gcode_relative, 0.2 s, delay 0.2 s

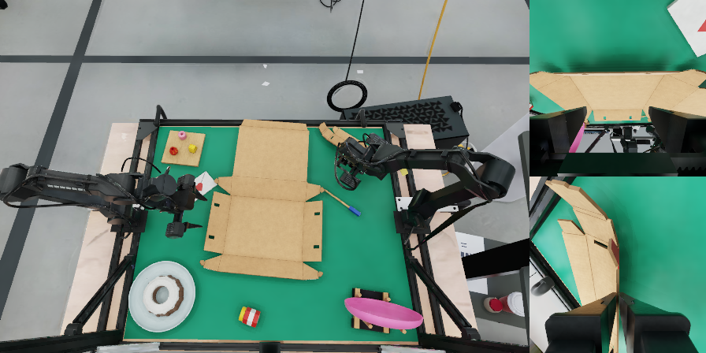R 209 -306 44, 54 -7 -84, -69 53 -49, 2. L -5 213 102, -6 -71 -71, 100 -9 1, 80. Camera -284 9 1012, 40 1 -91, 1 -100 -1

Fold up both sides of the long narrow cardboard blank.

T1 G91 G1 X-3.8 Y4.8 Z38.2 A0.5 B-0.1 C1.3 S0.0
